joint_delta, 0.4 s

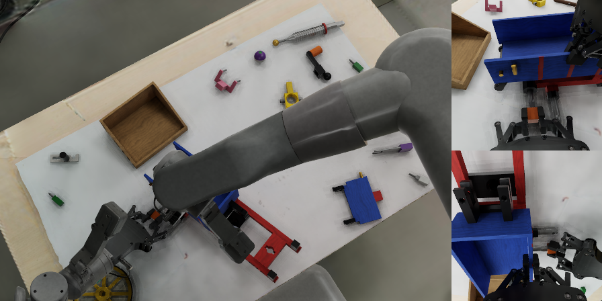R joints 88 9 -114 -83 -22 -28 57, 400 29 93, 11 3 -99, -34 94 -1, 5. L joints -18 32 37 -68 -19 2 -54, 427 92 21, 24 -83 -50, -93 -34 11, 14. Camera 189 64 1038, 27 -16 -95, -51 -86 0

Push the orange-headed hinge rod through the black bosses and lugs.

R500500500500500500500495 L492484507503506509508486
